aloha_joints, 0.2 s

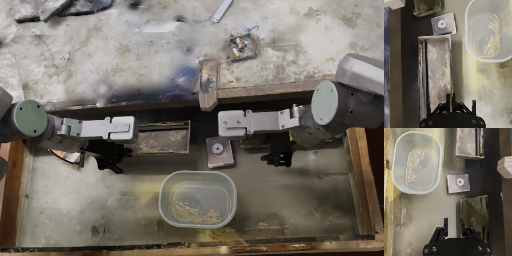R joints 77 34 -96 -95 37 40 39, 409 -8 88, 7 43 -90, 99 7 10, 24. L joints -45 68 57 -91 -12 13 -67, 409 283 60, 10 -42 -90, -99 -2 -10, 2. Camera 145 1 845, 37 17 -91, 6 -99 -16
[-0.777, 1.178, 0.990, -1.586, -0.214, 0.226, -1.174, 0.03, 1.351, 0.589, -1.667, -1.654, 0.640, 0.693, 0.679, 0.34]

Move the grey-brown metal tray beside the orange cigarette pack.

[-0.835, 1.219, 1.063, -1.600, -0.213, 0.197, -1.170, 0.00, 1.351, 0.589, -1.667, -1.655, 0.640, 0.693, 0.679, 0.35]
